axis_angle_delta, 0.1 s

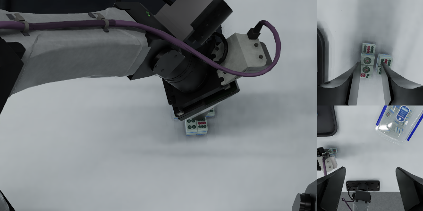R 271 -275 314, 49 0 -87, -1 -100 0, 87. L 214 -74 40, 8 -52 -85, -98 -22 5, 34. Camera -114 -1 717, 43 -1 -90, 0 -100 1

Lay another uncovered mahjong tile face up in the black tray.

right position: 0.0 0.0 0.0
left position: 0.7 -0.8 1.1; rotation: -0.53 -0.84 0.15 3.6; gripper: 3.5
